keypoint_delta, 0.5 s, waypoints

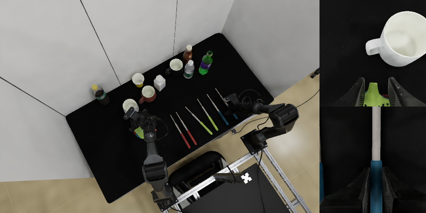R 420 1347 398, -16 95 28, 87 0 50, 14. L -162 1235 302, -42 86 30, 58 -1 82, 28. Camera 1362, -1 96 29, 100 1 0

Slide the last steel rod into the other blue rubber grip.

R500477500513500506488500492 L499499500499500497504500504
